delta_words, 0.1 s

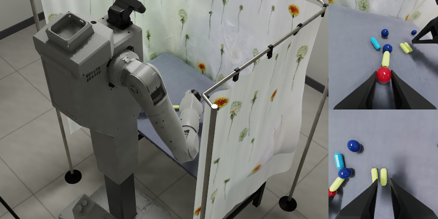R 186 1935 1837, 17 93 31, 71 10 -70, 28. L 14 1959 1921, 85 52 8, 29 -33 -90, 33. Base. Head 0 57. Camera 1989, 0 72 70, 100 0 0

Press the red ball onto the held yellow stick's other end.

R right 0 tipaway 0 open 2 L left 1 down 2 away 9 tipaway 3 cw 5 tipright 1 close 15 B500500500
